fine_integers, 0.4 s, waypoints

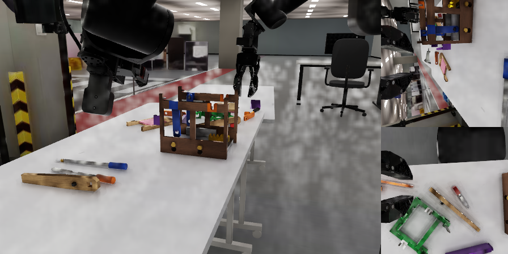R 316 -398 113, 4 19 -98, 99 -12 2, 30. L 533 136 224, 21 -88 -43, 98 18 11, 37. Camera 174 842 318, 27 -92 -27, -96 -28 0
31632,-39790,11291,-22589,-20028,-2408,2976,53323,13581,22360,13974,15630,-7550,3697

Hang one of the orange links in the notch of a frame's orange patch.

30433,-44888,7314,-23575,-17362,-2382,3006,53326,13574,22366,13973,15623,-7545,3742
